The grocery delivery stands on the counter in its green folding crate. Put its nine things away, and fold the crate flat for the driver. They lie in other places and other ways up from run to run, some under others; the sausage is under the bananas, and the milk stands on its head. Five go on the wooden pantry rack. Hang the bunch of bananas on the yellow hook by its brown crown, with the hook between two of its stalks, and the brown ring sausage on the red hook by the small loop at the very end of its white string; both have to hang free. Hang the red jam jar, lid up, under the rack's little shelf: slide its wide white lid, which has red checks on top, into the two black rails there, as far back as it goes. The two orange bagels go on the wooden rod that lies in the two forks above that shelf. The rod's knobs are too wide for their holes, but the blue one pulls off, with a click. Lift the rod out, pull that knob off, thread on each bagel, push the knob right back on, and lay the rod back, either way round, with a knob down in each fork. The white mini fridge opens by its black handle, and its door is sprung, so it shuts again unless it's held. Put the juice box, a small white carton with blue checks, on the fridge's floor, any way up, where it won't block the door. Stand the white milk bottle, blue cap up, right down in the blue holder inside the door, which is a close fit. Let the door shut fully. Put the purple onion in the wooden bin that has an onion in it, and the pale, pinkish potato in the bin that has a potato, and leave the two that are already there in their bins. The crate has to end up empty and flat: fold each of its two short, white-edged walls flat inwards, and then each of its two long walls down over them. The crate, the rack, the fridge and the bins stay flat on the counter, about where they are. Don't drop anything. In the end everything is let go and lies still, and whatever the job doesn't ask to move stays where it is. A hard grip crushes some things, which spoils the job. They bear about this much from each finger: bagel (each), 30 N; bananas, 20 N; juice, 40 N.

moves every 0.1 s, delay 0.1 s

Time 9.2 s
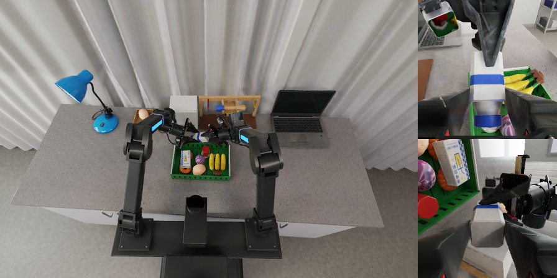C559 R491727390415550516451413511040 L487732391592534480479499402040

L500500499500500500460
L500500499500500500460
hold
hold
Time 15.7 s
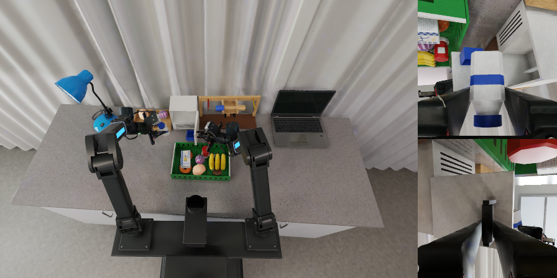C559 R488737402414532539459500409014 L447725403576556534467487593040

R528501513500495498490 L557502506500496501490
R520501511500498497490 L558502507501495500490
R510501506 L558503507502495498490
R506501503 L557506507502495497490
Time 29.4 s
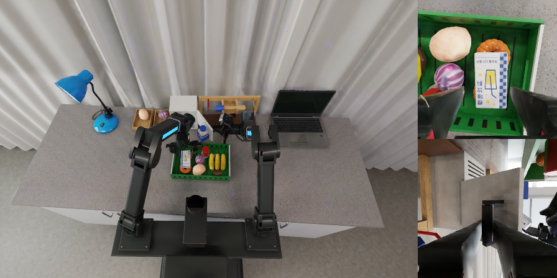C559 R502737411410534529469500405014 L468751378504599484400504497063

L496498500
L496499500
L497499500
hold
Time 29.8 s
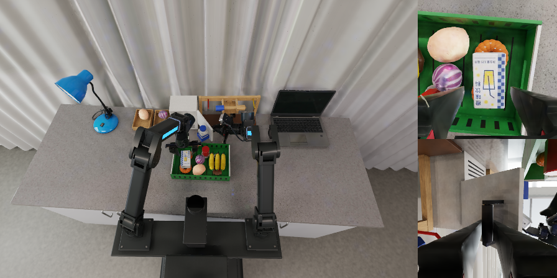C559 R502737411410534529469500405014 L467751377503599483400503497063

hold
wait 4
L500505499
L500509499
L500518498
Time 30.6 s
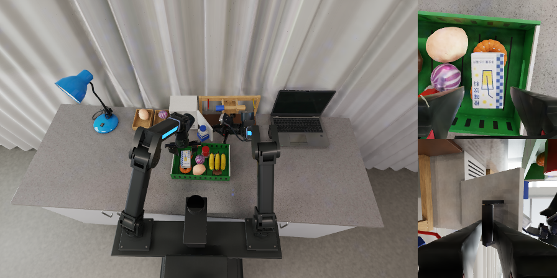C559 R502737411410533529469500405014 L467751377503599483400502497063

L500527498
L500527497
L501522498
L502513499
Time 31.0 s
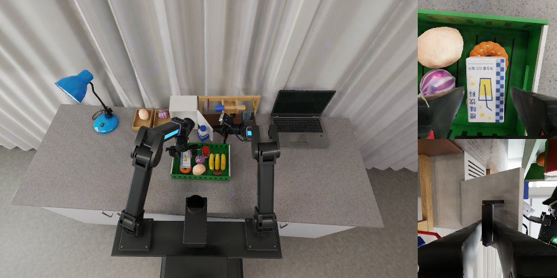C559 R502737411410533529469500405014 L466759376503599483400502497063

L502509499
L502506499
L501505499
L501504499499501501490
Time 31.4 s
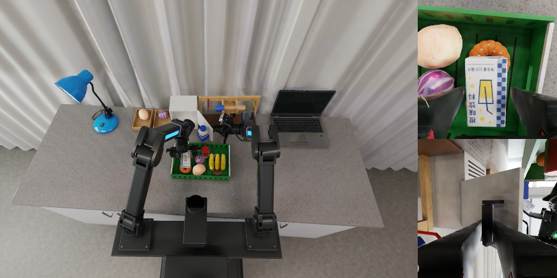C559 R502737411410533529469500405014 L467761376503599484400503497063

L501504498499501501490
L501503498499501500481
L501503498500501500481
L501502499500500500481
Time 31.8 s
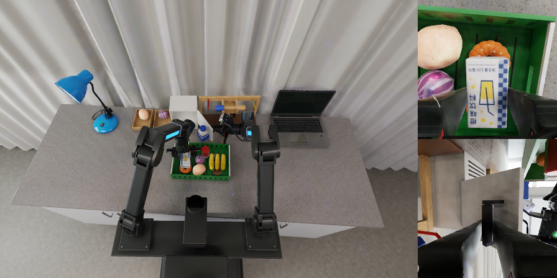C559 R503737411410533529469500405014 L467761376502599484400502497046

L501502499500500500481
L500502499499500500481
L500502499499500500490
L501502499500500500490
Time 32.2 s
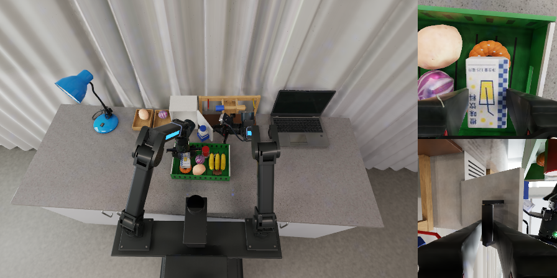C559 R503737411410533529469500405014 L467761376502599484400502497042

L501502499500500500490
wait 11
L500496499
L500491499
L500474499
L500456499
L500445504503501498490
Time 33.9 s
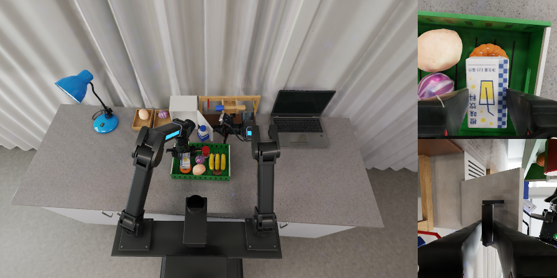C559 R503737411410533529469500405014 L467758375501598482400501497042

L500445508506501497490
L499463515513502494490
L498478523519504490490
L499488532525505489490
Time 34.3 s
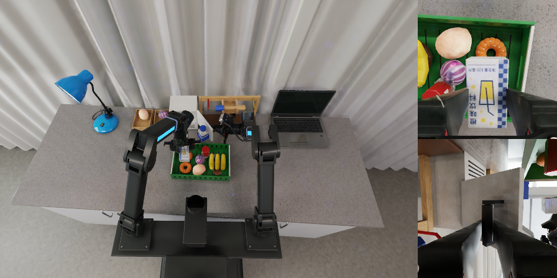C559 R503737411410533529469500405014 L467743378506600493400506499042

L501489537528506488490
L502489539531506489490
L502488541532506489490
L503487542532505490490
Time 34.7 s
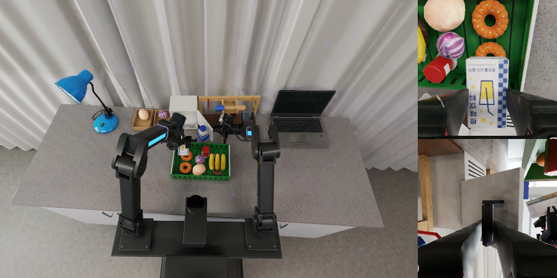C559 R503737411410533529469500405014 L465744387518596522402516509042

L503485542533505491490
L503484542534505492490
L503483542535505492490
L503482543536504493490
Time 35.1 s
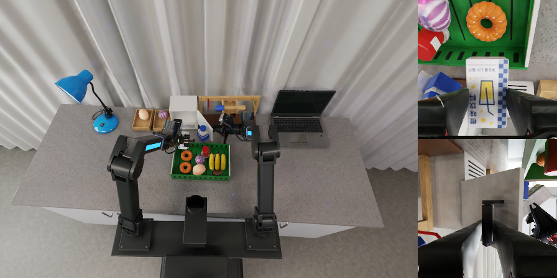C559 R503737411410533529469500405014 L465745398527581552404519521042

L502483542536504494490
L502482541536503495490
L501480540537502496490
L501479538537502497490
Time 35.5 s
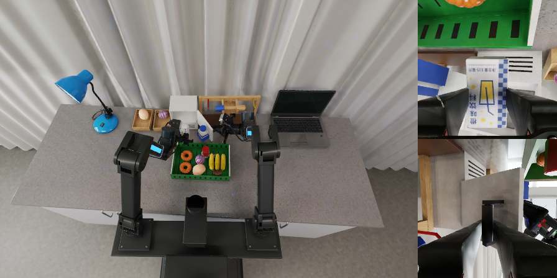C559 R503737411410533529469500405014 L465746410533555577406514531042

L499479536536501497490
L498477530530500498490
L499476522525500498490
L499477514517500499490
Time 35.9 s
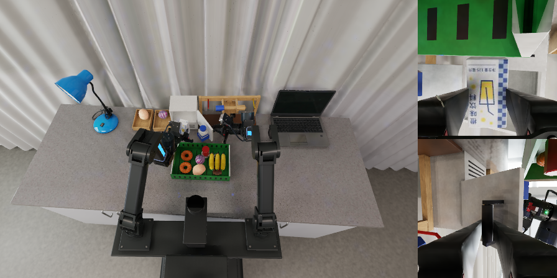C559 R503737411410533529469500405014 L465747420535526590407504535042

L499481508510500499490
L499482507506499499490
L499484506505500499490
L499485506505500499490
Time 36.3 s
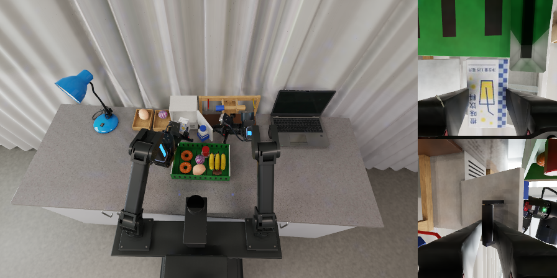C559 R503737411410533529469500405014 L465745422535520591407501536042

L499485506505500499490
L499487504504500499490
L500491502
L500495501
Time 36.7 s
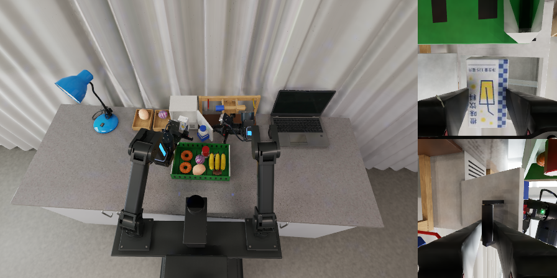C559 R503737411410533529469500405014 L465743423535517592406501535042

L500498501
hold
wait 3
L501500503
L503500507
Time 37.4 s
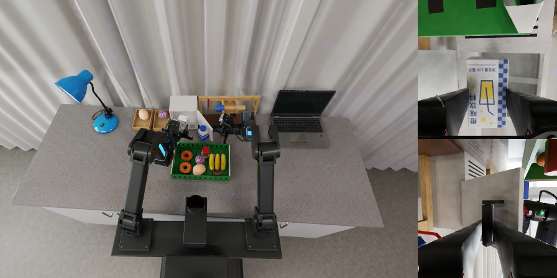C559 R503737411410533529469500405014 L465741423535515592407501536042

L506502514
L508506518
L509509519
L509510519498500501490
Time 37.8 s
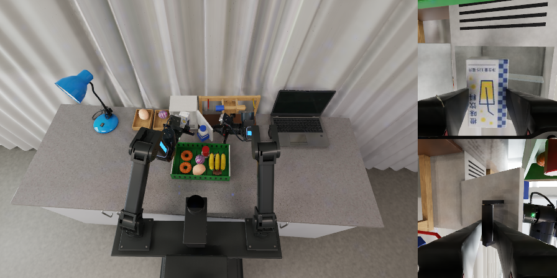C559 R503737411410533529469500405014 L467740430536513593407500536042

L509509518
L508509516
L507509513
L505509510
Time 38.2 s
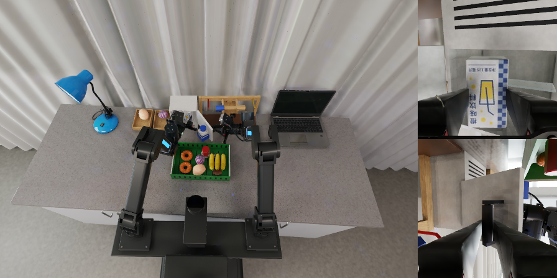C559 R503737411410533529469500405014 L470740437536513592407500537042

L503510505
L502510502
L502509500
L501507499
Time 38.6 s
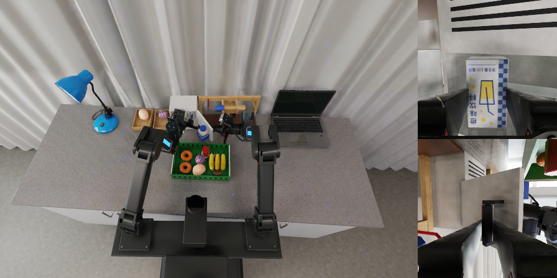C559 R503737411410533529469500405014 L471741439536514592407500537042

L501506499499499500514
L501506499499499500514
L501505499499499500509
L500505499
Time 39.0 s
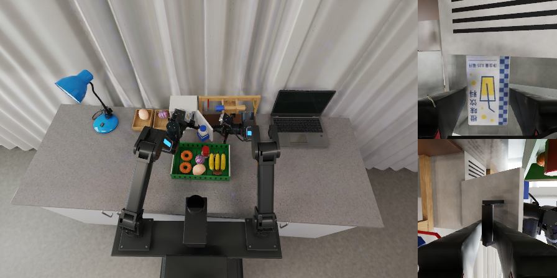C559 R503737411410533529469500405014 L471741439536513592407500536054

L499506499
L499505499
L499504499
L500503500
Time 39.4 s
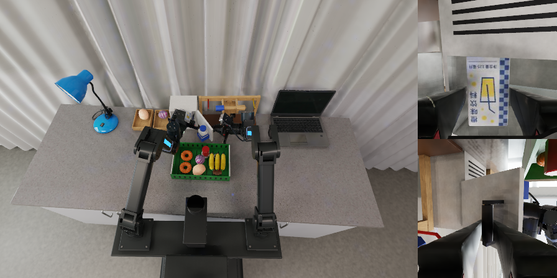C559 R503737411410533529469500405014 L471742439536514592407500536055

L500502500
hold
hold
hold
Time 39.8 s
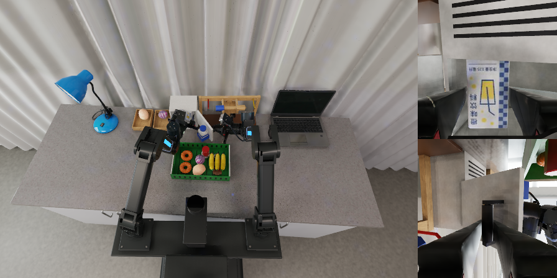C559 R503737411410533529469500405014 L471743439535515592407500536055

L498499496
L496499492
L492495479
L487489470
L478484465496498500500
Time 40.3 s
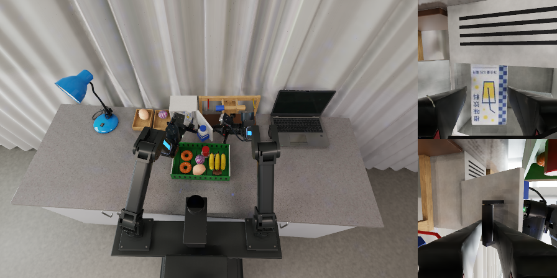C559 R503737411410533529469500405014 L469744433535517592407500536055

L471483463490495501500
R497500498 L464484463482491502500
R494500495500501500490 L458492461474488503500
R485501488500504500490 L454498460469485503500
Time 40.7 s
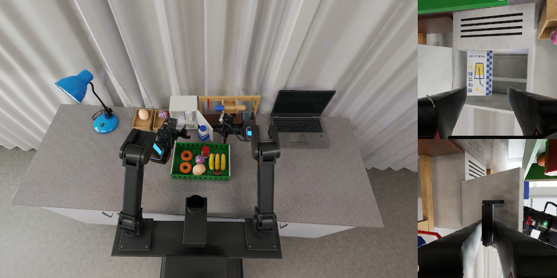C559 R502737411411533530469500405014 L458738418528533590404504529055

R476501482500507500490 L453502457467485503500
R467500482500509500490 L454506454467485504500
R463500484500511500490 L454507453467485504500
R458499491500514500490 L455508452467485504500
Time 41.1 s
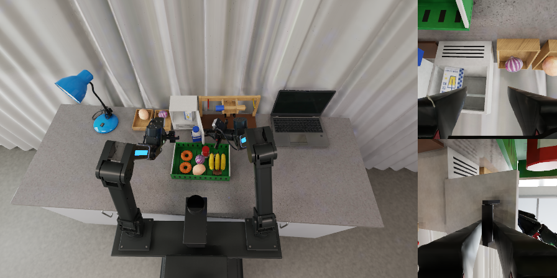C559 R492737404413533536462500407014 L441737403510566574401507508055

R455499496500516500490 L455505453468485504500
R454499505500516501490 L465503462475488504500
R454498511500515501490 L475502471482491503500
R456498519499514501490 L488500485491495501500
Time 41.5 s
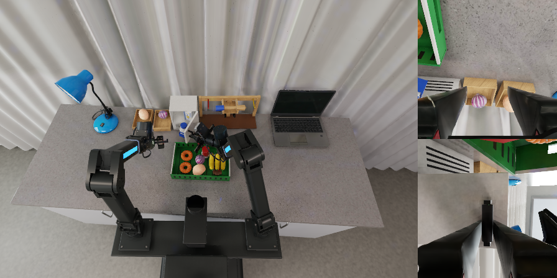C559 R473737402421533552446501416014 L427739387496589546401501489055

R459498524499513501490 L495497495498498500500
R466498528499511501490 L499496501
R471498530499510501490 L499495502
R478499529499508501490 L499496501
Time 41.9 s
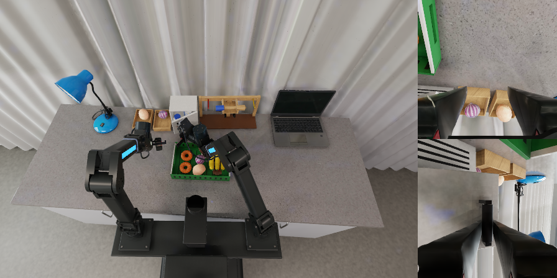C559 R457737413432533566430501428014 L425739384495591541401500487055

R483498527499506501490 L499496501
R489499518499503501490 L499498501
R493499511
R496499504
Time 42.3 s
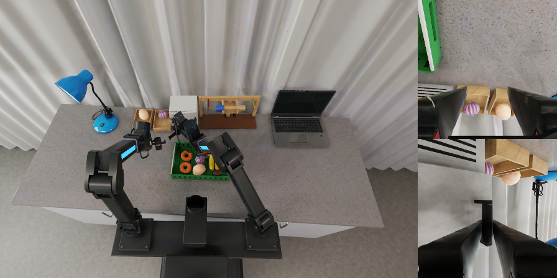C559 R452737423441533573423501437014 L425738385494591542401500486055

R497500499499497500490
R497500497499496500526
R497500497499496500526
R496499497499495501521
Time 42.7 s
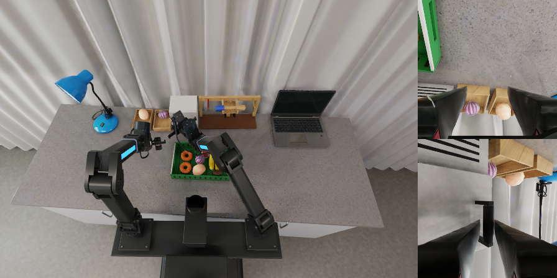C559 R453738424443535575421502439026 L425738385495590542401500486055

R490494495500493503505
R491493495501494503500
R493493497501495502500
R495495498501497502500
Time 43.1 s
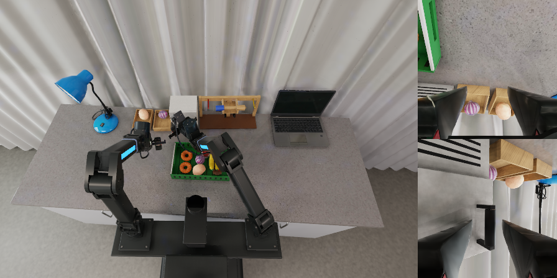C559 R452739424441535573422501437039 L425738385495590542401501486055

R497496499
R498497500
R499498500
hold
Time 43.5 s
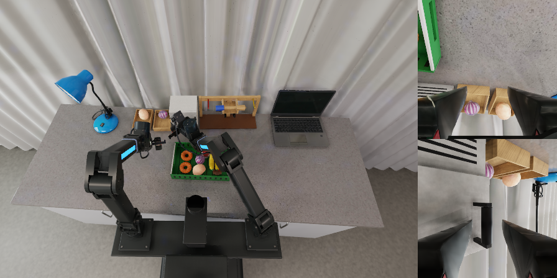C559 R451738423440534572423501436039 L425738385495590542401501486055

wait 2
R504497495
R508495491
R517491484497501501500
R525488479493502502500
R536488479480507505500
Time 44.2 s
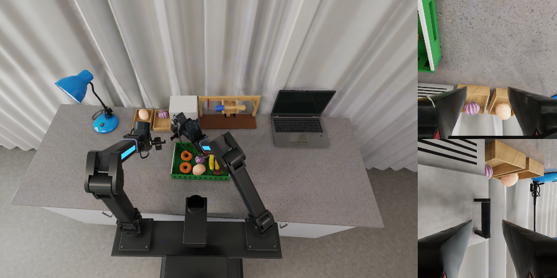C559 R456736419440536571423499436039 L425738385495590542401501486055

R543491481469511508500
R549497481459517511500 L512500501497501499500
R552502479455520512500 L524501501495502498500
R552505476453523514500 L548503501491504497500
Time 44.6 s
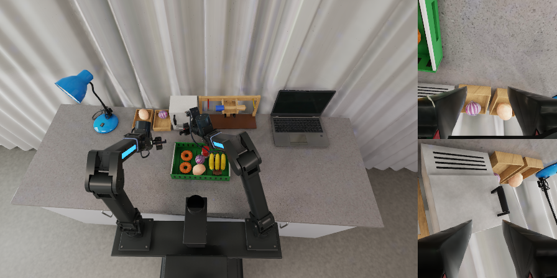C559 R472729413446555564416470455039 L427738385496591541401501487055

R552504476452524514500 L564506500487504496500
R551501476453527515516 L573508498485504497500
R551500474453529515516 L572509496484504498500
R550501473453532515510 L571511496484503499500
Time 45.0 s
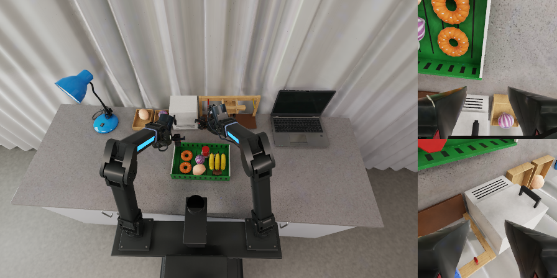C559 R492729406451576543418443509049 L452739388503596528400504494055

R550501473453533515500 L571513496484503501500
R550501473453534515500 L569515495484503503500
R549503472453535515500 L568516493483503504500
R548504471452536514500 L549514491486501505500
